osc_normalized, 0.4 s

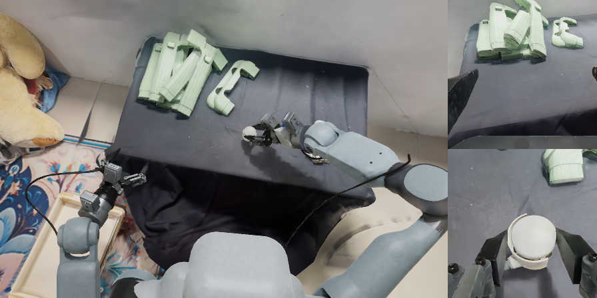R 586 -26 66, 35 67 -65, 88 -48 -3, 46. L 421 328 161, 94 -26 -24, -27 -96 -1, 101. Camera -5 26 1168, 42 3 -91, 10 -100 2

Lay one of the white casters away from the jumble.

[0.001, -0.001, -0.103, 0.000, -0.003, 0.000, 0.33, 0.000, 0.000, 0.000, 0.000, 0.000, 0.000, -1.00]
